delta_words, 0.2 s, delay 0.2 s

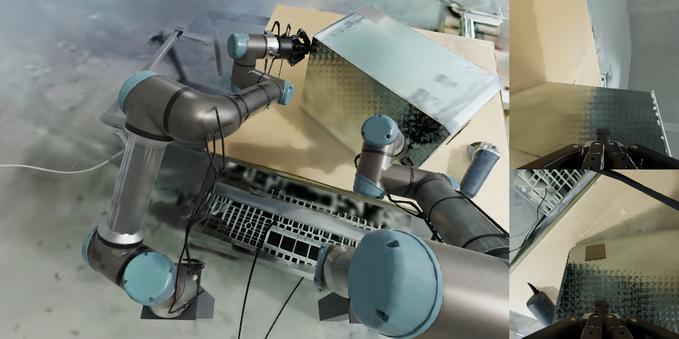R 460 759 498, 57 77 28, -44 0 90, 0. L 206 660 894, 87 32 38, 25 -95 21, 0. Camera 933, 0 86 51, 100 0 0

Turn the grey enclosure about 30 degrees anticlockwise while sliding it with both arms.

R right 16 away 1 ccw 1 L right 4 down 1 near 7 ccw 1
